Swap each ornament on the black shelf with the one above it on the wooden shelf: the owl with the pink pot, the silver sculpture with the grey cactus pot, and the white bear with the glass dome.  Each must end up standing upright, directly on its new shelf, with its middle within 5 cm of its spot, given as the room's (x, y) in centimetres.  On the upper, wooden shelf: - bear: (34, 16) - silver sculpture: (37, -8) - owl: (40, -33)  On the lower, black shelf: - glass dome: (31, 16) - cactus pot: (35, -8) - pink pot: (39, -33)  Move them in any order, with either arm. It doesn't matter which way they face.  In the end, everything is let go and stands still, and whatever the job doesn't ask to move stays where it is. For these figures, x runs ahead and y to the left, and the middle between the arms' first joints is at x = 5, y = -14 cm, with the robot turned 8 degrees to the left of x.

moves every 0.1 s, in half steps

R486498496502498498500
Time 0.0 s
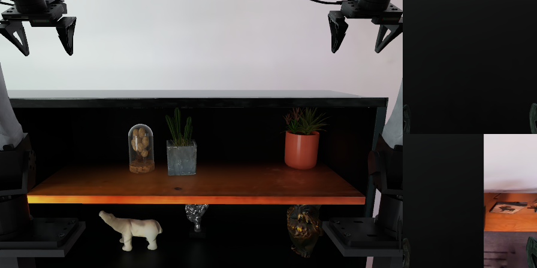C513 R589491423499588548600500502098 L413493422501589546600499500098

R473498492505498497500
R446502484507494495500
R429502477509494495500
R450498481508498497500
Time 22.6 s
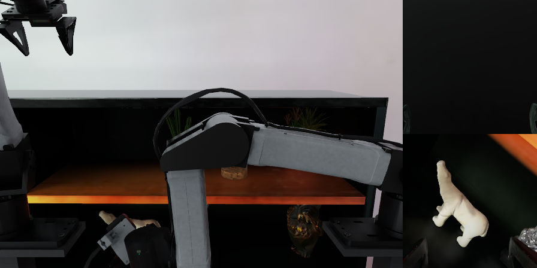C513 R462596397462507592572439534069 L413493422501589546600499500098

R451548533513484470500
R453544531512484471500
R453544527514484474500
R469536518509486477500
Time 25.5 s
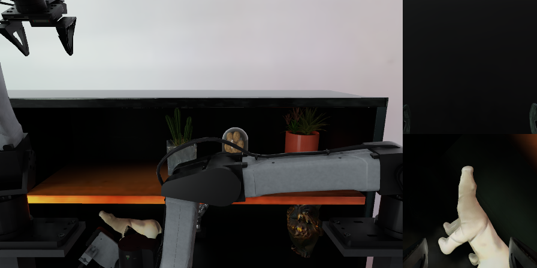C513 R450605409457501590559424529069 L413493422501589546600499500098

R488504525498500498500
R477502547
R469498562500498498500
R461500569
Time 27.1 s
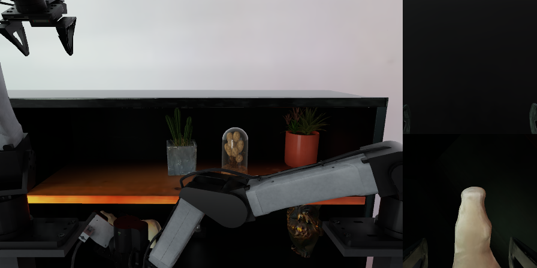C513 R438607433455498589559424528069 L413493422501589546600499500098

R492502511
R493496505502498500500
R496490501
R494488497
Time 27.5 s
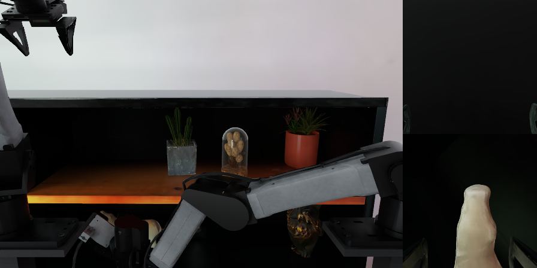C513 R438607434454498589558424528069 L413493422501589546600499500098

R496490497
R496490497
R496490497
R496490497
R496490497
R496490497
R496490499
R496490499
R496490499
R496490499
R498490502
R498490502
R498490502
R496490499
R496490501
R498490502
R498490502
R496490501
R496490499
R496490499
R498490502
R498490502
R498490502
R498490502
R496482501503500508500
R494476501502500510500
R494476501502500510500
R496480501503500508500
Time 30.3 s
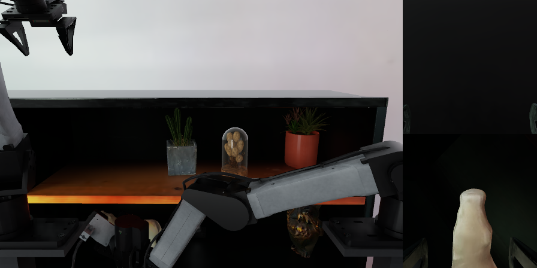C513 R438606434454497589559424528069 L413493422501589546600499500098

R496484501501500506460
R496484501501500506460
R496486501501500506460
R496486501501500506470
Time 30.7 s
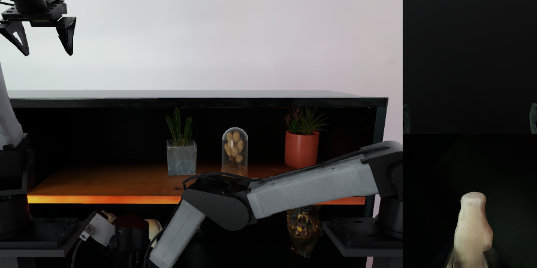C513 R438606434454496589559425528020 L413493422501589546600499500098

R498484502501500506479
R498488502501500506483
R498488502501500506483
R496488501501500506483
R498492502500500502490
R498498502
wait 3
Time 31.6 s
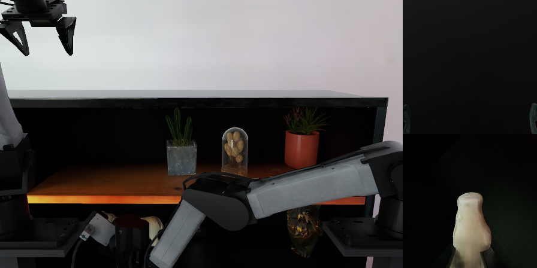C513 R438606434454496589560425528018 L413493422501589546600499500098

hold
hold
hold
hold
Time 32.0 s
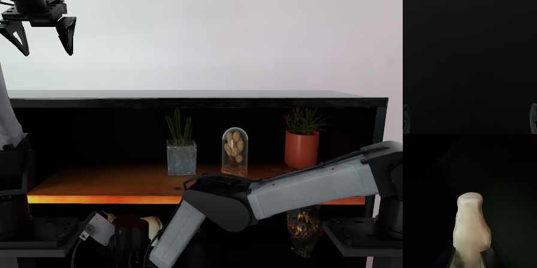C513 R437606434454496589560425528018 L413493422501589546600499500098

hold
R494454489502504510490
R487412478505506521490
R494402457505516523490
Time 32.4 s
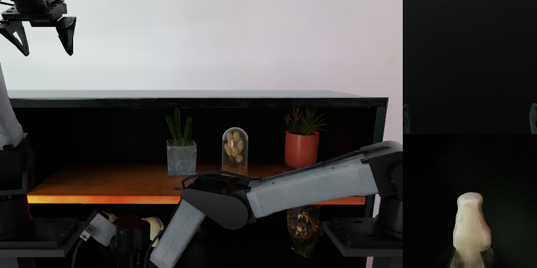C513 R439606433455496589561425527018 L413493422501589546600499500098

R493392436504524525490
R502398421504528525490
R514416419503532523487
R520428446501528518487
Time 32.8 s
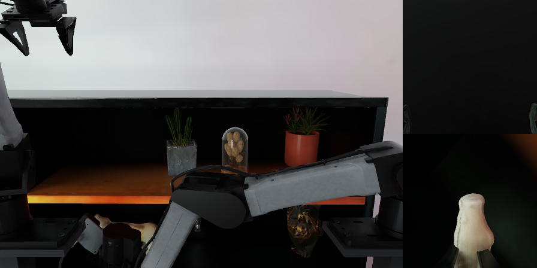C513 R439602419462494593566428522014 L413493422501589546600499500098

R533436456502530514487
R539438453500528512490
R529432468502524514490
R532428462500520516490
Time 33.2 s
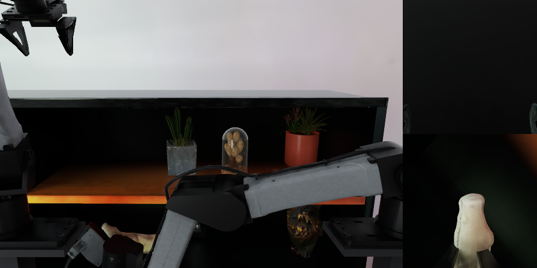C513 R447604412473495596567427515014 L413493422501589546600499500098

R534428448497516518490
R527432457498514516490
R530430458495510518490
R540432459491508517490
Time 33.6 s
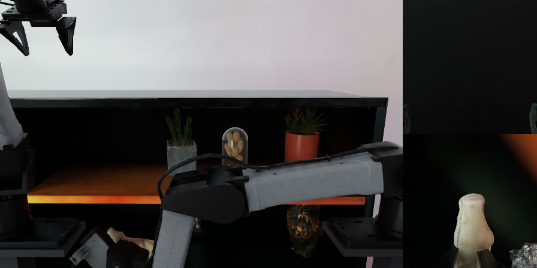C513 R454603405476497597566426514014 L413493422501589546600499500098

R557428458490506513490
R557422454490504515490
R531428466491502517490
R533422467493502519490
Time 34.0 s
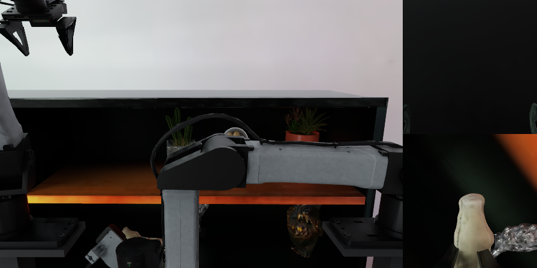C513 R463598398476502597565426518014 L413493422501589546600499500098

R538420465494500515490
R551410459494498511490
R549398455496498514490
R539384457498496516490
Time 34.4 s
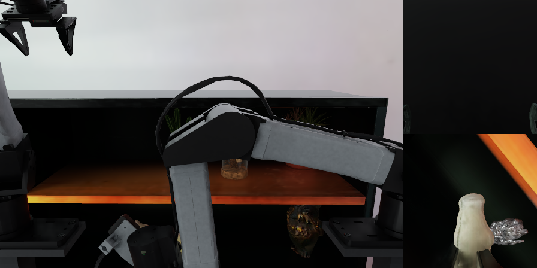C513 R471589392471506596564427524014 L413493422501589546600499500098

R532378460498498514490
R521366465500498512490
R511360467503498508490
R498358473505500507490
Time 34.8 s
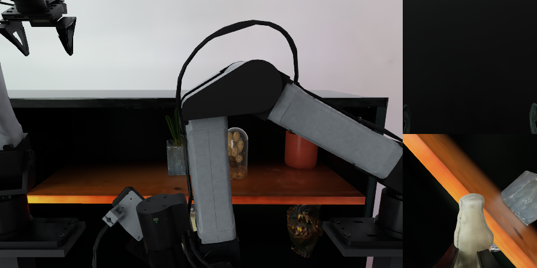C513 R473574387466505594566430527014 L413493422501589546600499500098

R491358478508500503490
R477358493510502499490
R467354501510504499490
R459362518512504498490
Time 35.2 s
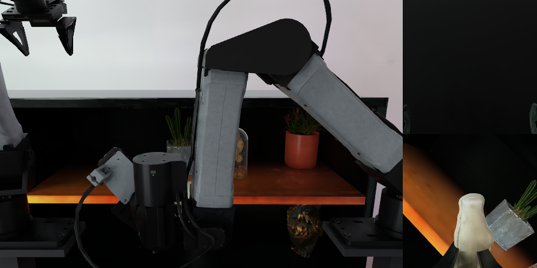C513 R469555384464501593569433527014 L413493422501589546600499500098

R451368531514504500490
R454410552515502494490
R458448569514500490490
R459474575511498492490
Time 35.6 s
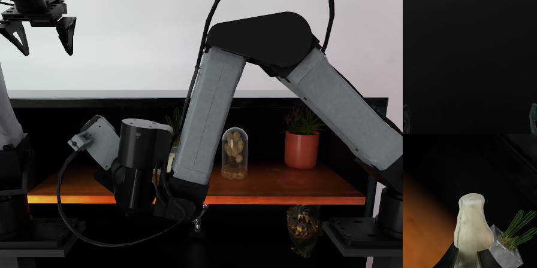C513 R460541393468494594571433520014 L413493422501589546600499500098

R455494574509496493490
R463506547507494491490
R457512542506496489490
R451506545503500492490
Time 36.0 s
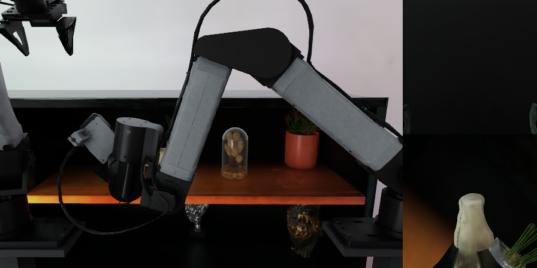C513 R455543403470493595571432518014 L413493422501589546600499500098

R455498534
R452500537503500494490
R452504550501504494490
R460504541501502494490
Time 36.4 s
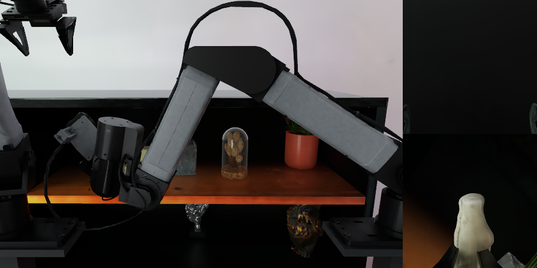C513 R448543409471492595572433516014 L413493422501589546600499500098

R455502544501502492490
R451496547501504494490
R454494536
R453494542501502494490
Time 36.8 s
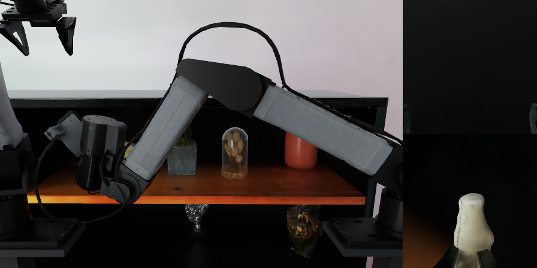C513 R440543417475492596573432513014 L413493422501589546600499500098

R452496550501502492490
R458494540
R455494546501500494490
R450494551501498492490
